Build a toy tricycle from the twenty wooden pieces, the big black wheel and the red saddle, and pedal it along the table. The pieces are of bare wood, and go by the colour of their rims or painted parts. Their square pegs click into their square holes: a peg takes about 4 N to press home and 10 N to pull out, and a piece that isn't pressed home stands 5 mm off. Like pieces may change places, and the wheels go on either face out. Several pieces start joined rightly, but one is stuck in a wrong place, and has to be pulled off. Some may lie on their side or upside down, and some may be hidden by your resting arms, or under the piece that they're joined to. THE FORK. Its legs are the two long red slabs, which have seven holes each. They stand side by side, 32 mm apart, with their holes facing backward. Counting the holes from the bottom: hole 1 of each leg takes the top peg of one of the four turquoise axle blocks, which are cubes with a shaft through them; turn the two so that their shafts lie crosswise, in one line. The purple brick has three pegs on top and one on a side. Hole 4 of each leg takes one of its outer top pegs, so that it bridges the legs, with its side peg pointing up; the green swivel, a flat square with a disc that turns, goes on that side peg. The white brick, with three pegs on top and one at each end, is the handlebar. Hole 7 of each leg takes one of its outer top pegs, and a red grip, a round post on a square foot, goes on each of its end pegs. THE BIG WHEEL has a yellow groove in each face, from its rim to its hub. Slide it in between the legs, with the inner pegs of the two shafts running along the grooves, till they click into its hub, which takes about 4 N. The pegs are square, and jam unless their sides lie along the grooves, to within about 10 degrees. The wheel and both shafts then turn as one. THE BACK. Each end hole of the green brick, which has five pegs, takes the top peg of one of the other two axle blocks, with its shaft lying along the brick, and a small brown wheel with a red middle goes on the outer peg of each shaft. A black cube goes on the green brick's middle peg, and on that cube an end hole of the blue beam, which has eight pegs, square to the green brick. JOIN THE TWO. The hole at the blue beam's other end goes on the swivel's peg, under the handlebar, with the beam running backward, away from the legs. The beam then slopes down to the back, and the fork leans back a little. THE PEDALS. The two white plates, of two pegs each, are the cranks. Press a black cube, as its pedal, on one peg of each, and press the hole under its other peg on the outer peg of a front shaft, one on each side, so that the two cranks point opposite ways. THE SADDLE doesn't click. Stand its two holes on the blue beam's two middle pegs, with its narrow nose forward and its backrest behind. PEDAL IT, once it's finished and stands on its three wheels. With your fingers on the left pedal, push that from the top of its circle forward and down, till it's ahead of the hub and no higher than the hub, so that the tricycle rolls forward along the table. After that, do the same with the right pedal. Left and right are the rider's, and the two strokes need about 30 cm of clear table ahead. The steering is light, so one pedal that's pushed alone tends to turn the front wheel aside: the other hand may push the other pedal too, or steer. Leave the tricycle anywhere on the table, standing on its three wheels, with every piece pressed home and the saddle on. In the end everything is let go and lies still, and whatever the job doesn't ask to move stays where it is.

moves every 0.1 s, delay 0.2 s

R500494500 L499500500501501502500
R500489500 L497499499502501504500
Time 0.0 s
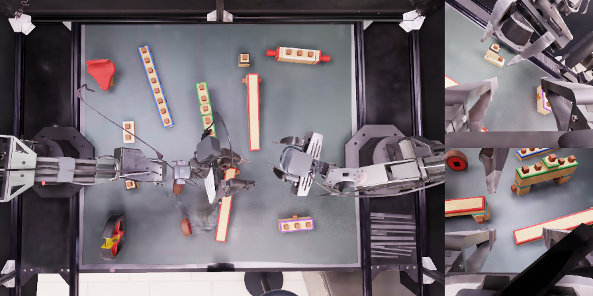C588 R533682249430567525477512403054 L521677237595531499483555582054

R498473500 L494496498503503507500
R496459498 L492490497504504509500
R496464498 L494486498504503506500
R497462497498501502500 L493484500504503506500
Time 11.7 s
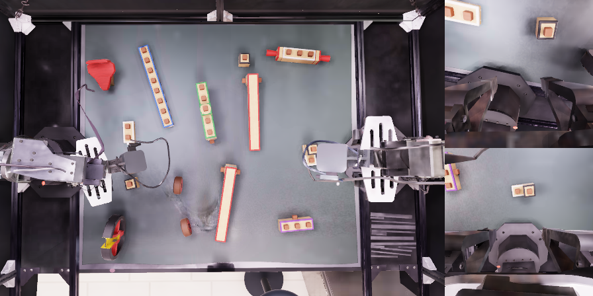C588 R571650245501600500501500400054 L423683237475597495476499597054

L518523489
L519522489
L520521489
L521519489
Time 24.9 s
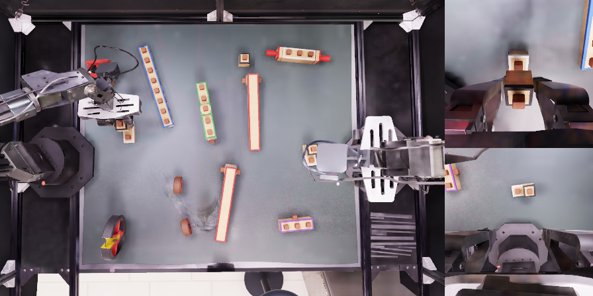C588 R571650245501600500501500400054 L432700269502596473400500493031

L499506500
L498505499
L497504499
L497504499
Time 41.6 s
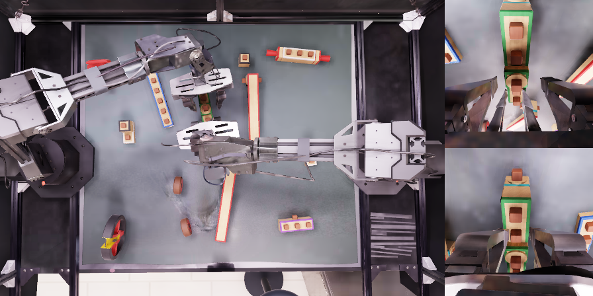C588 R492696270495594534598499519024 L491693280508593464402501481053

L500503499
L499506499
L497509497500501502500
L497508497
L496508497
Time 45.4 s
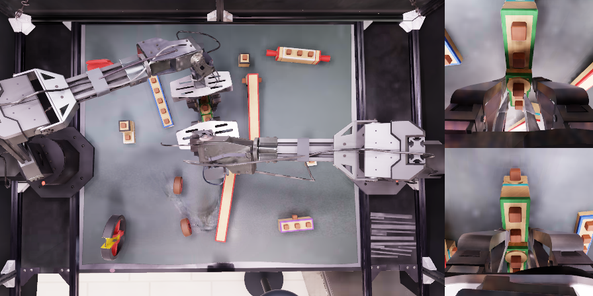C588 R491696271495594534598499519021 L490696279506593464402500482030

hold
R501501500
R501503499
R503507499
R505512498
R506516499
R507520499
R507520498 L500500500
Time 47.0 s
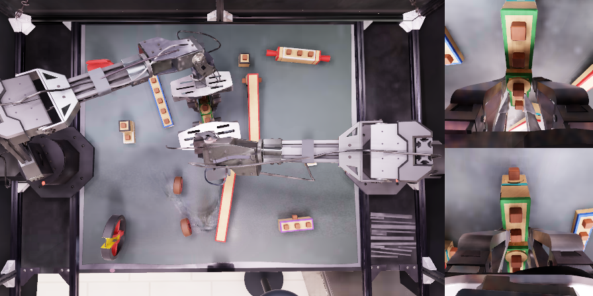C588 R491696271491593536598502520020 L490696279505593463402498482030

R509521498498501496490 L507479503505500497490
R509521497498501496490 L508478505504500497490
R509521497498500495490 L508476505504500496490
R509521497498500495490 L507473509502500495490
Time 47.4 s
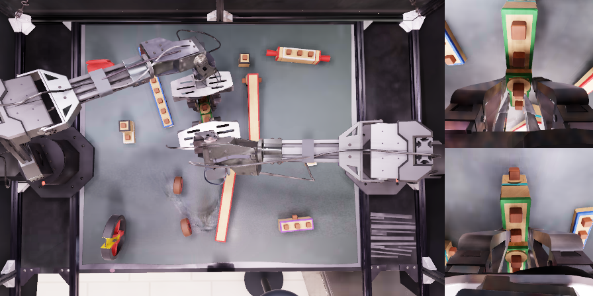C588 R491696271490593536598503520020 L490696279503594465402496482030

R510521496497500495490 L508471512500500495490
R510522496497500495490 L506468515499499494490
R511522495497500494490 L506467517498499494490
R511521493497500494490 L506468517498499493490
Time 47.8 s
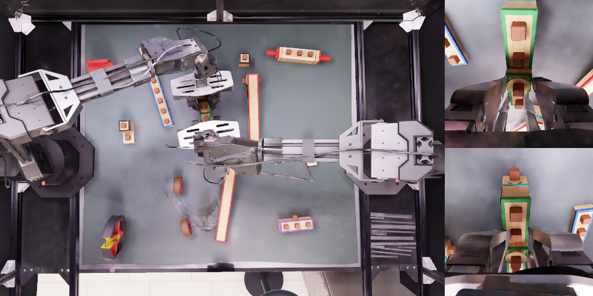C588 R490695272488592537598505519020 L489695280500594466402494483030

R509517491497500494490 L503476512499499495490
R508514491497500494490 L501483508500500497490
R507511491497500494490 L501486507501500497490
R507509492497500494490 L502488506502500497490
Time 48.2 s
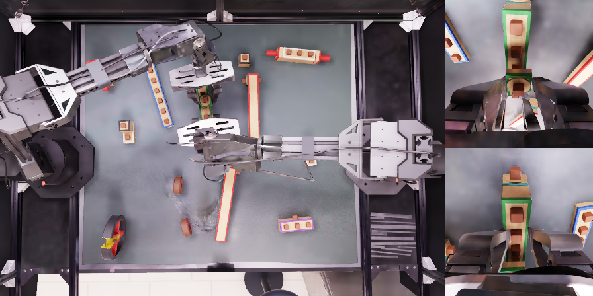C588 R490696273489593536598504519020 L491689283504593463402497483030

R506506492498500495490 L502489506502499497490
R507506492498500496490 L501488506501499497490
R506505492498500496490 L501488506
R505502493498500496490 L501488505
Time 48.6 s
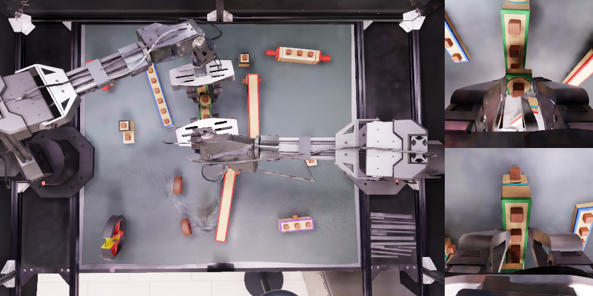C588 R490696273491593536598502518020 L491689284504593463401497483030

R505502493498499496490 L501489506
R505503493498499497484 L501489506
R505504495498500498488 L501489506
R505504494498500498488 L500489506
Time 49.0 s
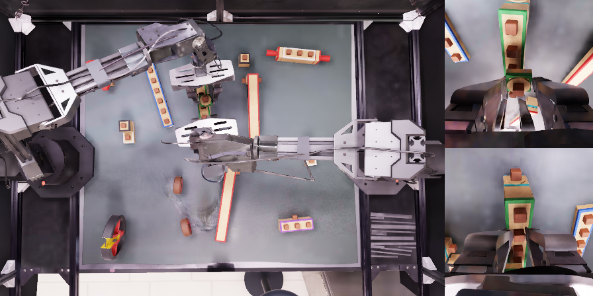C588 R490695273492593536598501519013 L491689283504593462401497483030

R505504494498500498488 L501488506
R505504494 L501489506
R505504495 L501489506
R505504494 L501489506
R505504495 L501489506
R505504494 L500490505
R505504494 L500492503
R505504494 L501494501
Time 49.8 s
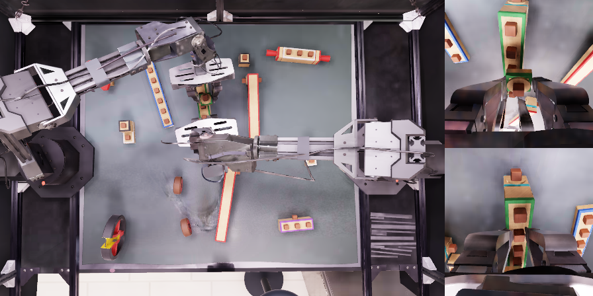C588 R490695273493593535598501519013 L491688285505593463402499483030

R505504494 L500496500
R505504494 L501496500
R505504494 L500497500
R505504494 L500497500
R505504495 L500497500
R505504494 L500497500
R505504495 L501496500
R505504494 L500497500
R505504494
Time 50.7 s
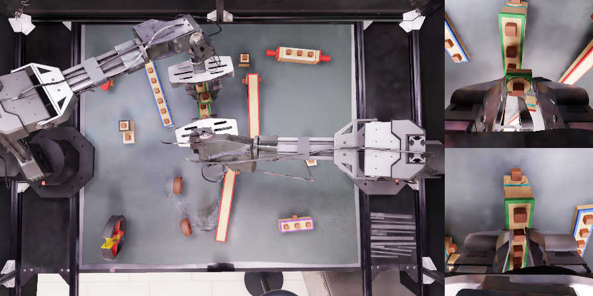C588 R490695273493593535598501519013 L491686285506593463402500482030

R505504494
R505504494
R505504494
R505504494
R505504494
R505504494
R503502497498500498514
R501500499498500498511
R501499499499500498508
hold
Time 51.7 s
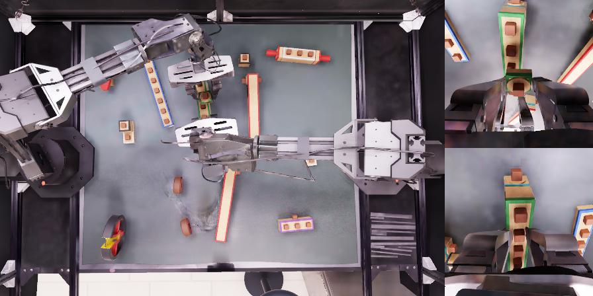C588 R490695273493593535598500519014 L491686285506593464402500482030

hold
R501499498
hold
hold
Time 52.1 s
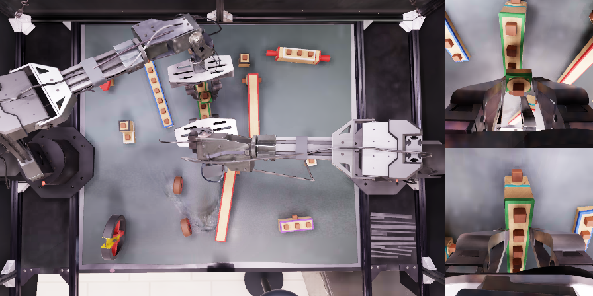C588 R490695272494594535598499519022 L491686285507593464402500482030

hold
R501495497
R501491496
R502479492499500500531
R501469487499499501531
R504465478498494500519
R507463471497490500500
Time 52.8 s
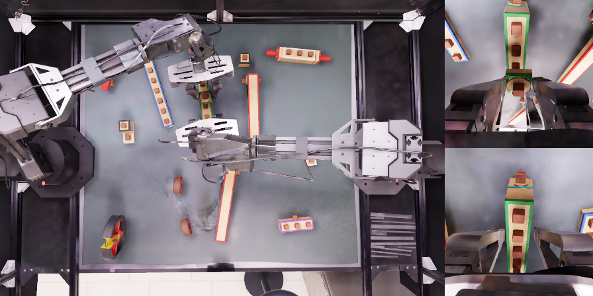C588 R492695271498594534598496518042 L491686285507593464402500482030

R513472464496485498500
R519482462495483496500
R515488473496488498500
R515491473496488497500
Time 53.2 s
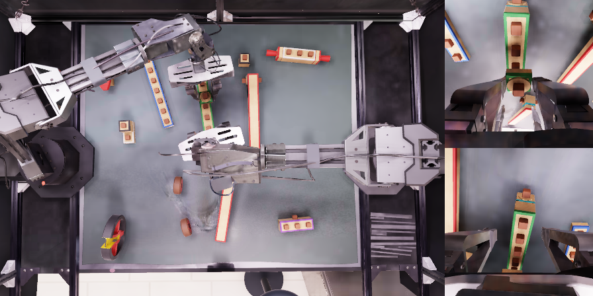C588 R496688262498596529595492530053 L491686285507593464402500482030

R518492471495485496500
R515493476496488497500
R515492472496487497500
R519494470495485496500
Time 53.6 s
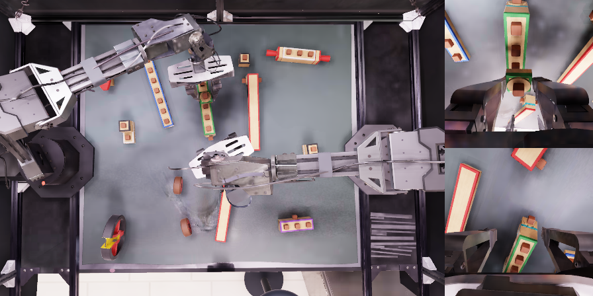C588 R501688253501597523588488546053 L491686285507593464402500482030

R515493476496489497500
R516494473495488497500
R519496470495485495500
R516494476496488496500
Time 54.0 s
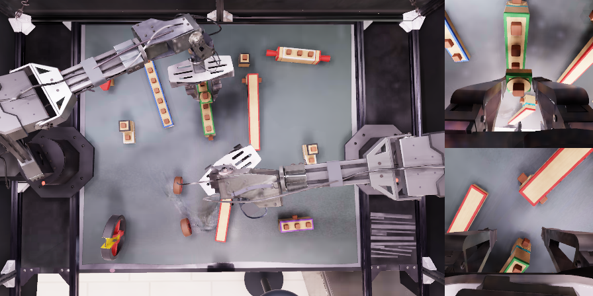C588 R507689244504598518580486559053 L491686285507593464402500482030

R517495473496487496500
R519495470495485495500
R515495477496489497500
R518495473496487496500
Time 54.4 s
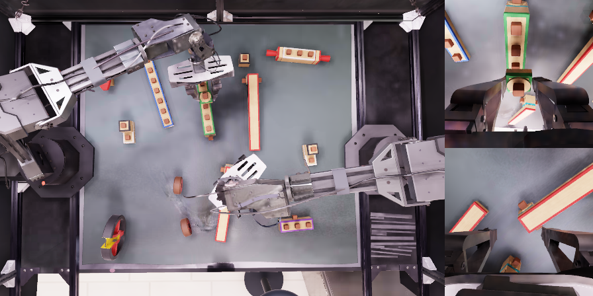C588 R512689236508599514568484572053 L491686285507593464402500482030

R520496470495485495500
R516496476496488496500
R517496474495487496500
R520496471495485495500
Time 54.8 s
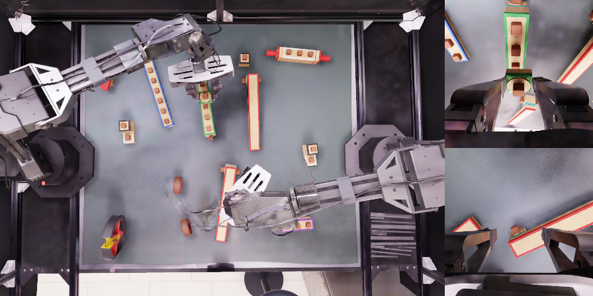C588 R518690227513599510555484582053 L491686285507593464402500482030

R517496477496489496500
R519496473496488495500
R521497471495485494500
R516496478496488496500
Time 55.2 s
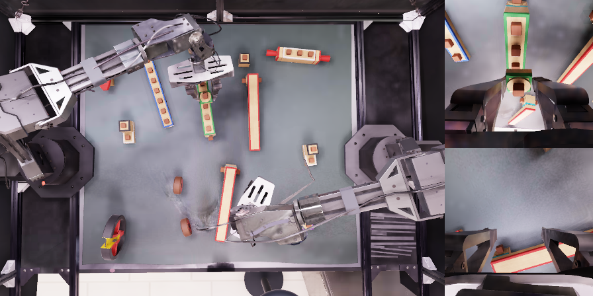C588 R523691219518598507542486589053 L491686285507593464402500482030

R518499474495487495500
R521500471495485494500
R518500478496488495500
R519502475496488494500
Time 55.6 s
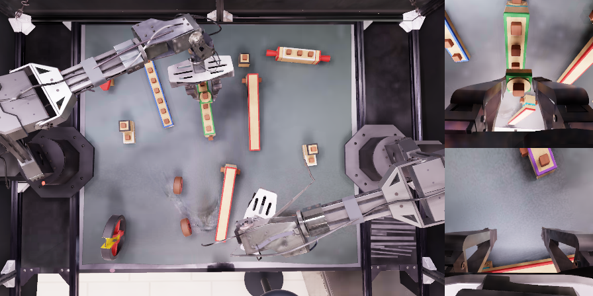C588 R528690211522597505528489595053 L491686285507593464402500482030

R519503476496488494500
R518503477497488494500
R516501478497489495500
R512501482497491496500
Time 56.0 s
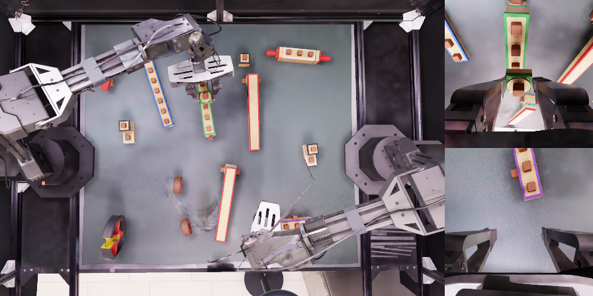C588 R534691202529596503511494599053 L491686285507593464402500482030

R509499484497492497500
R508499486498493498500
R507498488498494498500
R506498490499495499500
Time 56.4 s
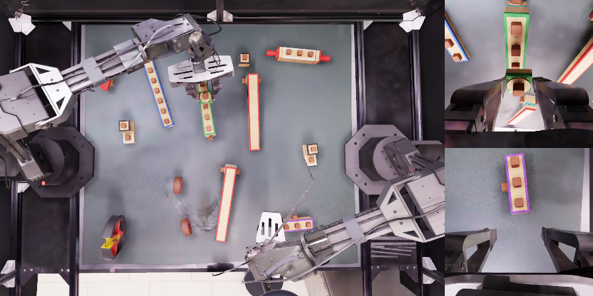C588 R538692197534594503501496600053 L491686285507593464402500482030

R505499491499496499500
R505499491499496499500
R506499491498496498500
R504498492499496499500
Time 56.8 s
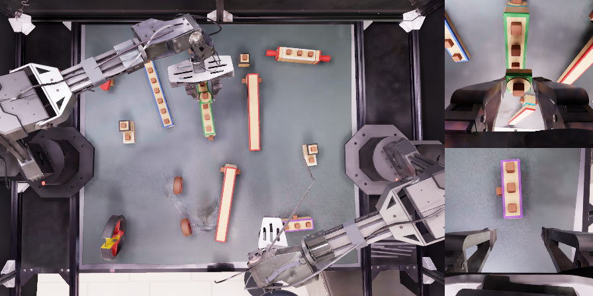C588 R540692194535593504495498600053 L491686285507593464402500482030

R502498495
R501498496
R501498498
R500497498
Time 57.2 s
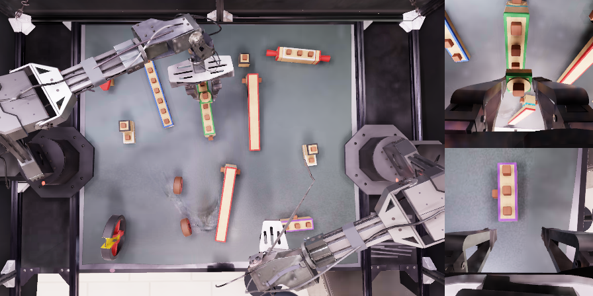C588 R541692192537593504492499600053 L491686285507593464402500482030

R501498499
R501498498
R501497498
R501498498
R501498498
R501498499
R501498498
R501498499
R501498498
R501498498
R500497498
R501498499
R501498498
R501498499
R501498498
R500498498
R501498498
R501498499
R501498499
R500497498
R501498498
R502501501
R504504503
R507512507
R508514510
R507512511500501500500
R504506509
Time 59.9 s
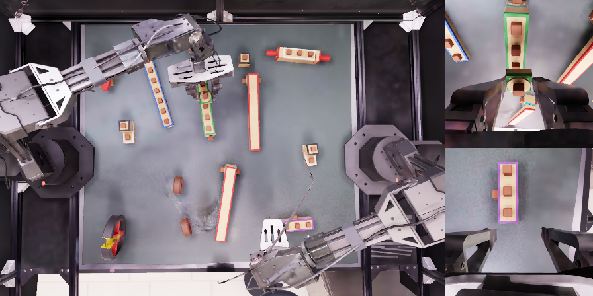C588 R542695192537593504491499600053 L491686285507593464402500482030

R503504508
R504504506
R504503505
R503502505
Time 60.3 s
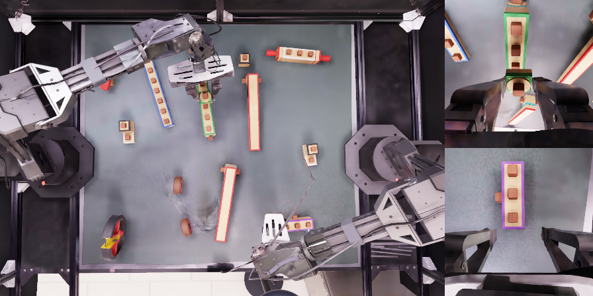C588 R544700195538593504491499600053 L491686285507593464402500482030

R503502505
R502502504
R503502503
R502500502
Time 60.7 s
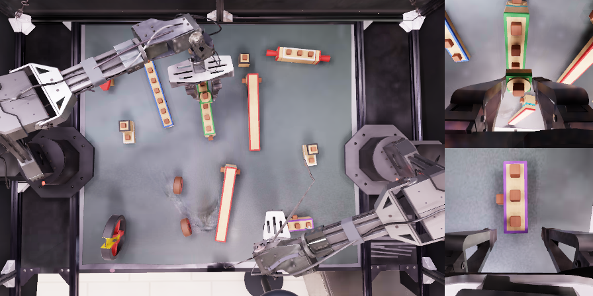C588 R545702196538593504491499600053 L491686285507593464402500482030

R502498502
R501497502
R501497502
R501497502
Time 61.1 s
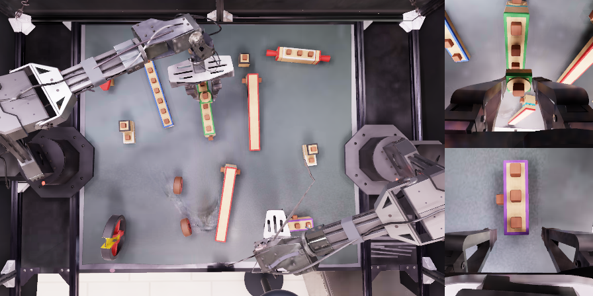C588 R546704196537593504491499600053 L491686285507593464402500482030

R501497502
R501496501
R500496501
R500497501
R500497501
R500496502
R500497501
R500497501
R500496501
R500496502
R500497501
R500496501
R500497501
R500497502
R500496501
R500496501
R500496501
R500497501
R500496502
R501497501
R501499501
R502501501
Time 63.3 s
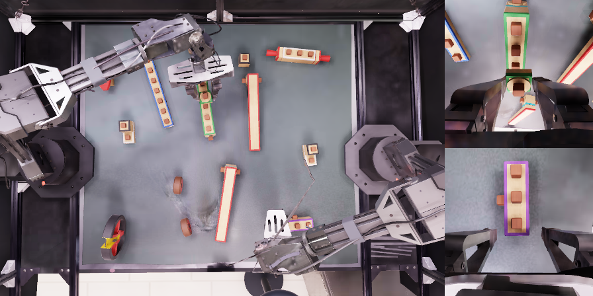C588 R546703196537593504491499600053 L491686285507593464402500482030

R503504501
R503506501
R503507501
R503505500
R503505500
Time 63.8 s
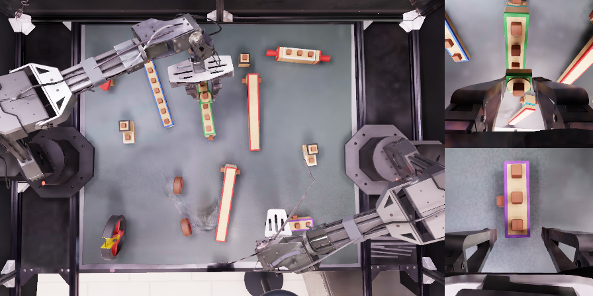C588 R547705197537593504492500600053 L491686285507593464402500482030

R505508500
R505509501
R504508501
R505508500
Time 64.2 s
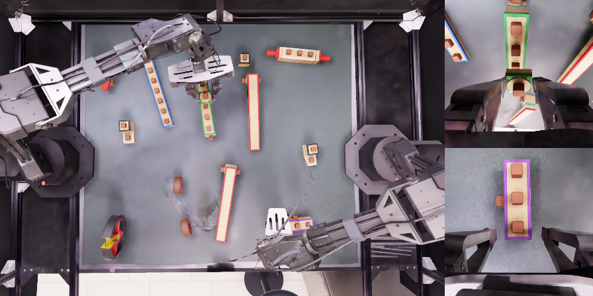C588 R547706197536593503492500600053 L491686285507593464402500482030

R505509500
R506511500
R506510500
R506509500
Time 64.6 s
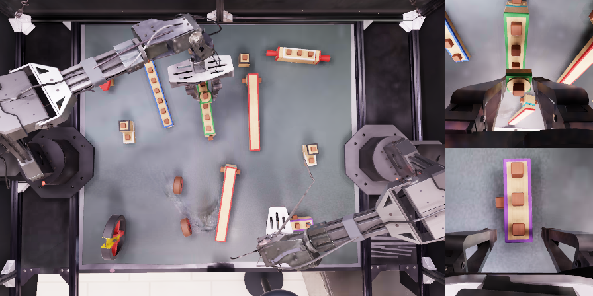C588 R547708197536593503492500600053 L491686285507593464402500482030

R506509500
R505507500
R505505500
R504504499
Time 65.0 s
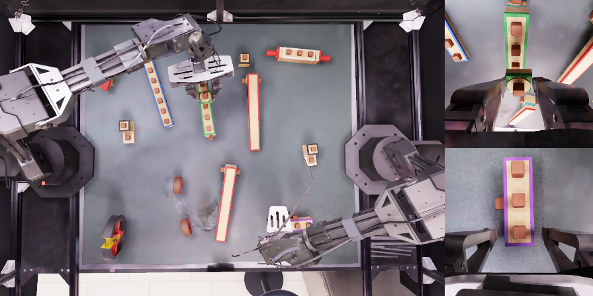C588 R548710197536593503493500600053 L491686285507593464402500482030

R504504499
R504504499
R504504499
R504504499
R504504499
R504504499
R504504499
R504503499
R504504499
R504504499
R504504499
R504504499
R504504499
R503503500
R502502500
hold
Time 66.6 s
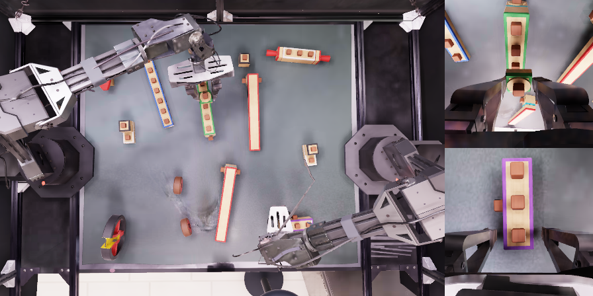C588 R549711197536593503492500600053 L491686285507593464402500482030

hold
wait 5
R500499500500500500460
R500499500500500500460
R500499500500500500460
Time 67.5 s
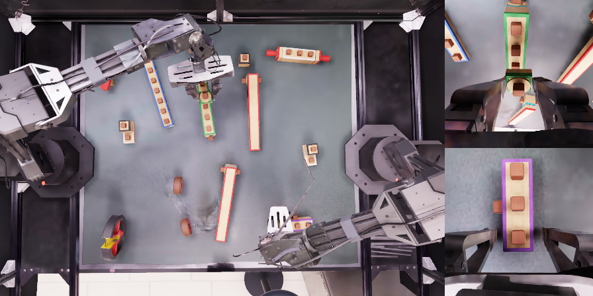C588 R549711197537593504492500600046 L491686285507593464402500482030

R500499500500500500470
R500500500500500501470
R500499500500500500470
hold
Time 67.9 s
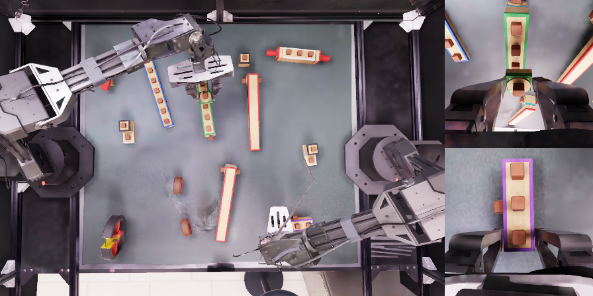C588 R549711197537593504492499600031 L491686285507593464402500482030

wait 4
R500494500 L501499495499502499490
R500489500 L501498491499504497490
R495479502501499502490 L500493480497509493490
R489471504503497505490 L501488470496513490490
R478472510507493509490 L503484460496517488490
R471477514510490510490 L503484457495518487490
